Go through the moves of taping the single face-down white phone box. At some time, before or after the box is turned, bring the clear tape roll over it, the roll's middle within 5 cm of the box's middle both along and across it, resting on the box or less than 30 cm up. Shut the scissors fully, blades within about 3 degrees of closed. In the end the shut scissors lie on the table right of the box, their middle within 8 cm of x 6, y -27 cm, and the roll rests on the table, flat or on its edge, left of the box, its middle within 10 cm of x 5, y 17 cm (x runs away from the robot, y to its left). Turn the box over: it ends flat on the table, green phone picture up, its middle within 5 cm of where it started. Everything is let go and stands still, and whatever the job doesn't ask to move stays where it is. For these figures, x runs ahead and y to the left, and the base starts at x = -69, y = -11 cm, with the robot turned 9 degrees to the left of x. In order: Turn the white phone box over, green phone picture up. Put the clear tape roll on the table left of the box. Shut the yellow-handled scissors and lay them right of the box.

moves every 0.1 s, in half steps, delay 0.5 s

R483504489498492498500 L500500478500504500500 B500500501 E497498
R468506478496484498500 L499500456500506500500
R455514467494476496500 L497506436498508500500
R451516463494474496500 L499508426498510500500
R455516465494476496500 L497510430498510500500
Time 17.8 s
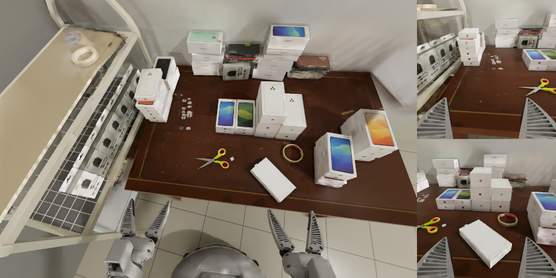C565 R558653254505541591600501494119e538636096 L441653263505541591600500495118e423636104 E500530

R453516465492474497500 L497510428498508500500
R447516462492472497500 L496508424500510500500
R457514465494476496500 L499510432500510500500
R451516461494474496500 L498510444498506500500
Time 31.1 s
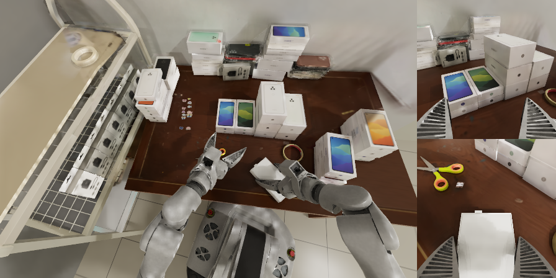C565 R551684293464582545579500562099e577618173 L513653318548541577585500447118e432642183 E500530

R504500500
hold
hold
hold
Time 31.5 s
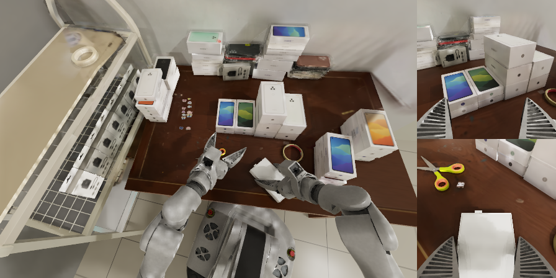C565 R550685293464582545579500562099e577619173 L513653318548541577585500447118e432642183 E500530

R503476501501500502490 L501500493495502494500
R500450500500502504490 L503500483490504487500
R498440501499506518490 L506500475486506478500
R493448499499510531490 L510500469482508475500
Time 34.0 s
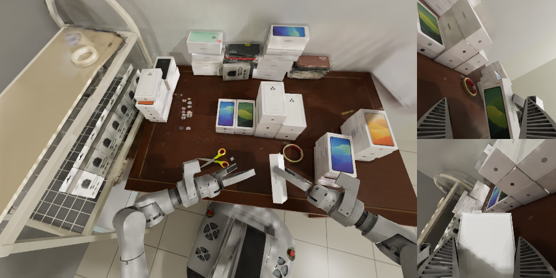C565 R555657290429522567549584524099e575625167 L525653290591515538531414460118e435644177 E500530

R495490498500506520490 L507514490491502491500
R497486499501508522490 L511510486491504489500
R497488499501508522490 L513504485490504487500
R495488498501504517490 L512502488492502488500e480494505
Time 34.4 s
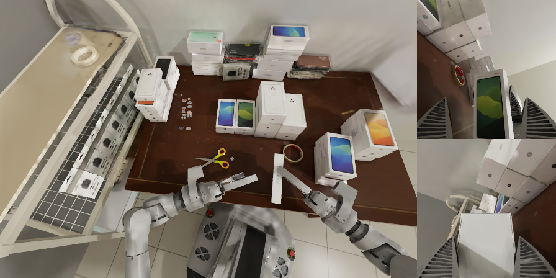C565 R555657289432506573529594518099e572628164 L530655284595503532512405471118e434644177 E500530

R497488499501502513490 L512500492495502494500e472492506
R500486500503504512490e501508488 L501514497495500498500
R500484500503504512490e500510487 L504506494495502494500
R504496498501504511490 L508504490494502492500
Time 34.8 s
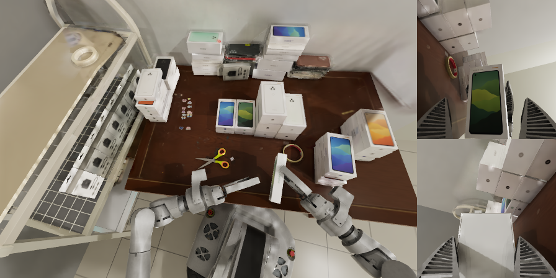C565 R555657289436499577517597516099e569630163 L533657281596496529503403478118e431643178 E500530

R502492499501504511490 L508502494495502494500
R501488502503504507490 L507498497e482492508
R498486501 L504498500e481494507
R501486502 L495510502
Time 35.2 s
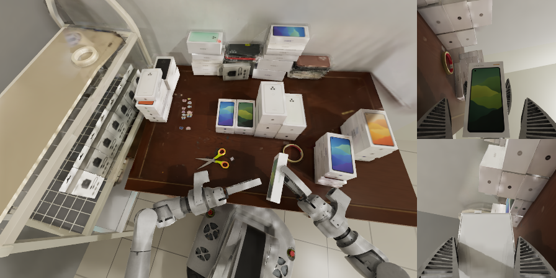C565 R555656289438494578509598515099e568631162 L535657279596492528497402482118e428642179 E500530

R503484501 L498504501
R503484501
R501490502
R501492502
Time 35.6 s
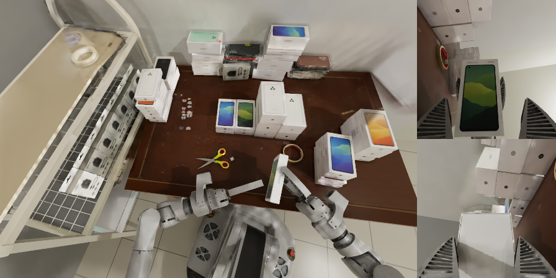C565 R555657288440493580506599514099e567632161 L537656277596488527492401485118e427642180 E500530

R500496500
hold
hold
hold
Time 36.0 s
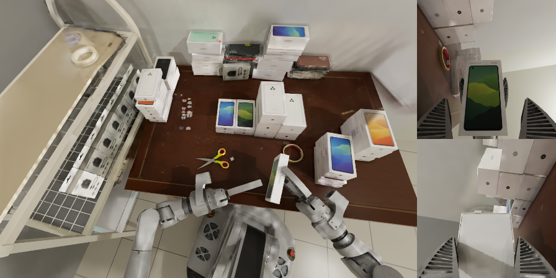C565 R555656288440491580505599515099e567632160 L536656278596489527493401485118e426642180 E500530

hold
L526498508
L548498513
L536496512
L529496511e504496522
L534498511499502498500e501494526
L528496513
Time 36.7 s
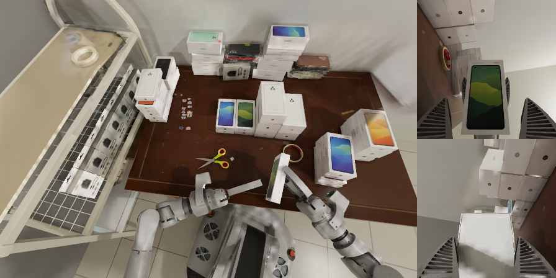C565 R555655288441490580505599516099e567632160 L537657278596489527493401485118e427642181 E500530

L524494513
L520494511
L519500507
L512500503
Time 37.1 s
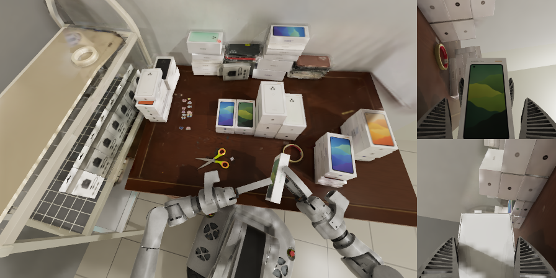C565 R555655288441490580505599516099e567632160 L545657279596489527493401485118e430642183 E500530

L511500504e494496511
L513500505e495494513
L509500509
L510498507
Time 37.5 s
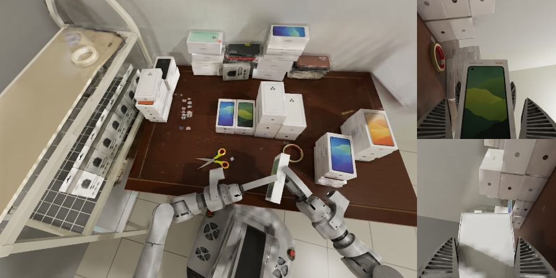C565 R555655288441490580505599516099e567632160 L549656281596488526492401485118e431641187 E500530

L506496504
L503498503500500500460
L503498501500500500460
L503498501500500500460
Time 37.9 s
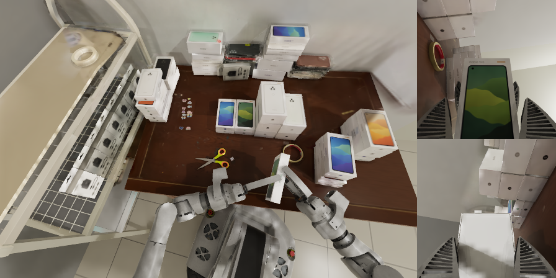C565 R555655288441490580505599516099e567632160 L552656282596489526492401485118e432641188 E500530

L503500501500500500460
L502500499500500500460
L502500499500500500460
L502500499
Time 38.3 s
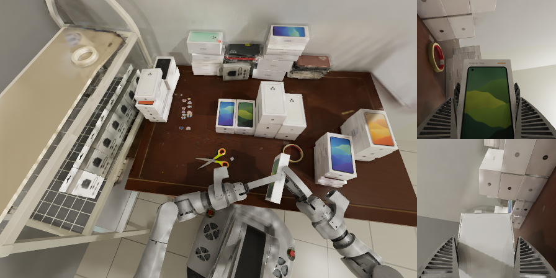C565 R555655288441490580505599516099e567632160 L552656282596489526492401485099e432641189 E500530

L500500500
hold
hold
R498500501498498501523
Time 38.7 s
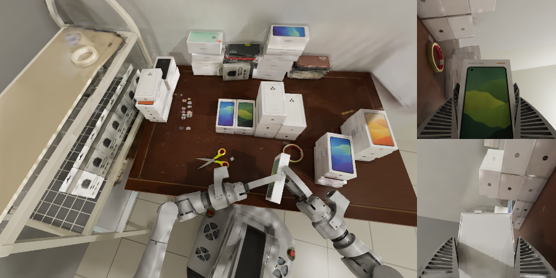C565 R555655288441490580505599516099e567632160 L553656282596489526492401485098e432641189 E500530

R498500501498498501523
R497500499500500500522
R500504500499500498505
R502506499
R503504501
hold
R512504483
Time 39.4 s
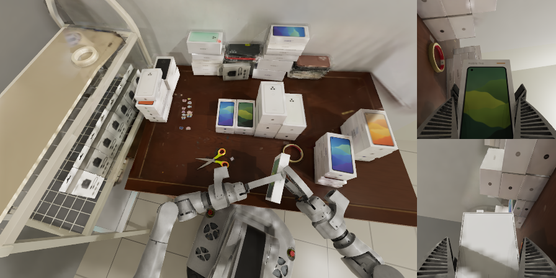C565 R555655288440490580504599516117e567632161 L553656282596489526493401485098e432641189 E500530

R526506466
R541508450501502502500 L501500502502502505490
R551506444501504502500 L501502502507502510490
R547508448 L501502502508502512490
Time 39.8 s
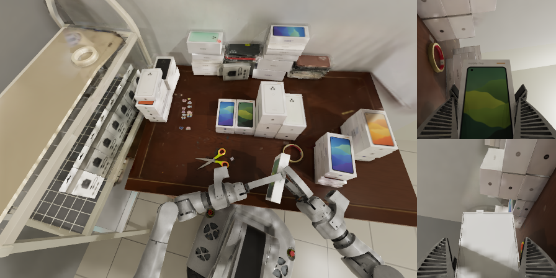C565 R555655288440490580505599516119e567632160 L553656282596489526493401485098e432641189 E500530

R550506451500508500500 L501506502510504517490
R558502454500512500500e509524439 L500508504513506525490
R552508454498512501500e509522439 L501504506513504525490
R558516454497514499500 L500502504513504523490
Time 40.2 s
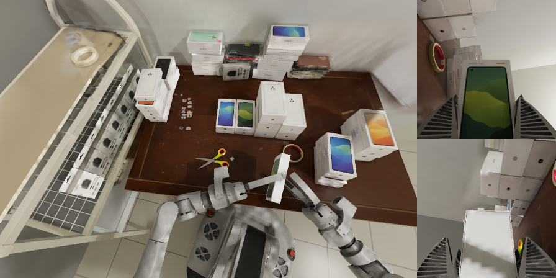C565 R560656282440490580505599516119e569634156 L553656283596490526495401484098e432640190 E500530

R562508454499516498500 L500504504513504525490e478484523
R557506456499514498500 L498504505513504525490e475480527
R554506455498514501500 L494502511515504524490
R558504454498514501500e505512443 L496502511516504526490
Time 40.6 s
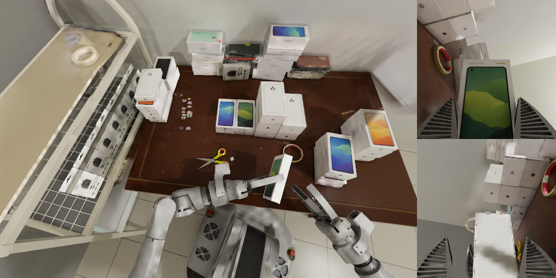C565 R570655273445489583505599516119e571638147 L553658283597502523507403477098e430639192 E500530

R546506461498512501500e507510444 L501502506513504523490
R542512467497512499500 L501506506514506526490
R539508469499510498500 L499510507519508533490e486472542
R528502480500506500500 L498510510520506535490e482466548
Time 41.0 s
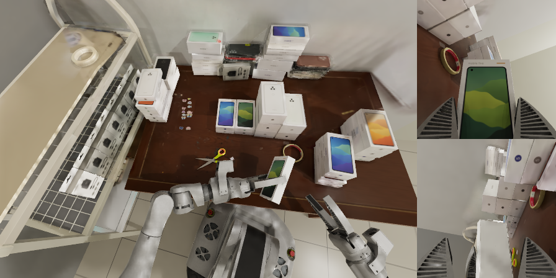C565 R582656265454490588507599515119e571641137 L553660284596517521523408468098e427637195 E500530

R512500492 L494508516520504535490
R505498497e509500481 L495508518522506534490
R505498497e512500477 L501508511520508535490
R507508497 L498514514521506537490e505462550
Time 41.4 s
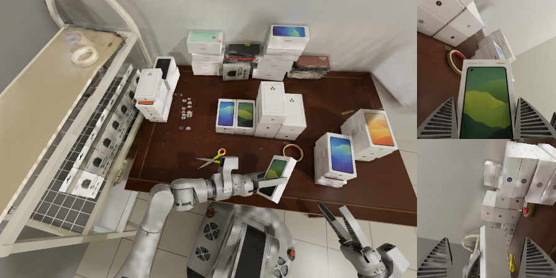C565 R591656258461491592508599514119e572642129 L554662284592533519538417459098e427634200 E500530

R505506497 L500512513522506534490e504458553
R502506499 L493512523522504534490
L495512522522504534490
Re509498481 L503514512519508533490e532464547
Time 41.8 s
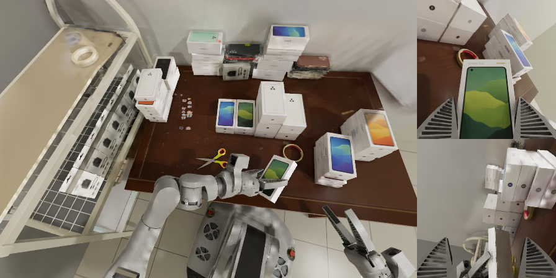C565 R593655256462489592507599514119e572642127 L553666285583552521554436446098e427629209 E500530

Re511498480 L502516514520508535490e533458549
R505504497 L496512524520504535490
L497512521519504533490
L505524506514506522490e529470529
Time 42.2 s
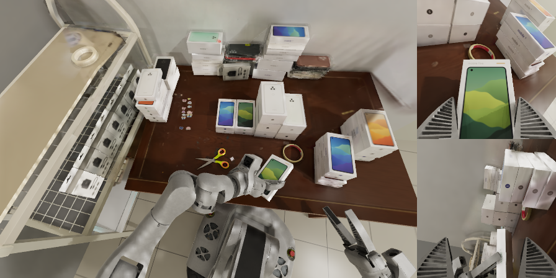C565 R594656256463490592508599514119e573642125 L553671287568569527566460436098e430623217 E500530

L503536507512504517490e512470525
L492528521506498508490
L495518518
Re506498489 L495508513
